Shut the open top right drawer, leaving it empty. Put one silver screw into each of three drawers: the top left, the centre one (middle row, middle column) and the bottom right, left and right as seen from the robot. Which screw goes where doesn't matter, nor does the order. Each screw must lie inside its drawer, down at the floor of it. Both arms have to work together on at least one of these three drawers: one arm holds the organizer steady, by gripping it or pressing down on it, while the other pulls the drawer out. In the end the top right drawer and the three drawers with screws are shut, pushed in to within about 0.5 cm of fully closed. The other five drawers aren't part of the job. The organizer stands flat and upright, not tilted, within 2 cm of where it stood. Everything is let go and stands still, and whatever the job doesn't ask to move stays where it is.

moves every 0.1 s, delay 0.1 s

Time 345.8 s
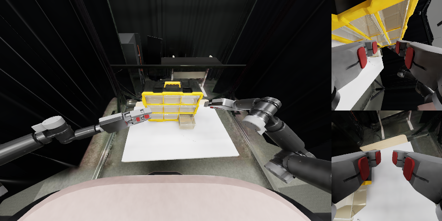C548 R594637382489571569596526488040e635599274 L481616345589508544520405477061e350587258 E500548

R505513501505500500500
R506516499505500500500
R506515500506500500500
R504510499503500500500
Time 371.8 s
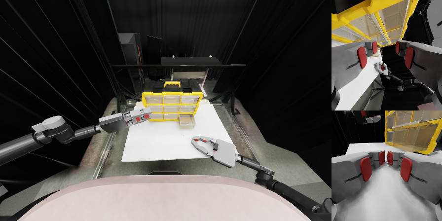C548 R556665321413513547548502588018e640614223 L481616345589508544520405477061e350587258 E500548

hold
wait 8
R500501500500500500495
R500501500500500500495
hold
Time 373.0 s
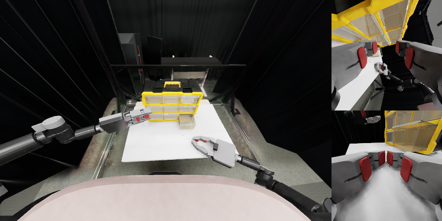C548 R556665321413513547548502588013e640614223 L481616345589508544520405477061e350587258 E500548

hold
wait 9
R500499500
R500497500
R500497501
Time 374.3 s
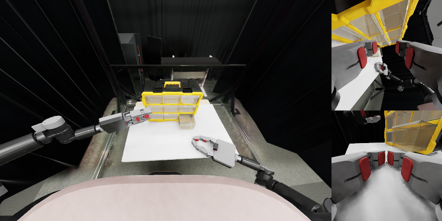C548 R556665321413513548548501588013e640614223 L481616345589508544520405477061e350587258 E500548

R500496500
R499496500
R499496500
R500496500
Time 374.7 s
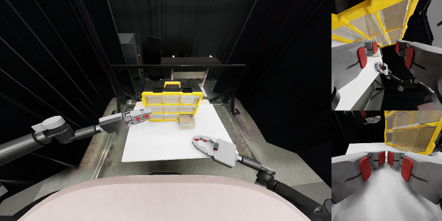C548 R556663321413513548548501588013e641614222 L481616345589508544520405477061e350587258 E500548

R500496500
hold
hold
hold
